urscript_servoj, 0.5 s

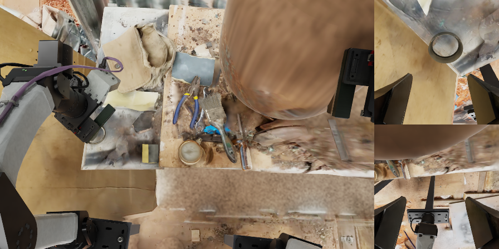R joints -12 85 110 -88 -5 -9, 268 -275 319, 46 0 -89, -2 -100 0, 87. L joints 9 87 58 -52 6 43, 257 276 80, 16 -8 -98, -57 -82 -2, 81. Camera 55 1 778, 32 2 -95, 11 -99 1
servoj([-0.2087, 1.4815, 1.9146, -1.5378, -0.0917, -0.1651]) # right
rq_move(0) # right
servoj([0.1519, 1.5228, 1.0057, -0.9060, 0.1041, 0.7541]) # left
rq_move(19) # left

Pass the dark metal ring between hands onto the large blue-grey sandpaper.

servoj([0.1438, 1.5222, 0.9964, -0.9165, 0.1132, 0.7624]) # left
rq_move(20) # left
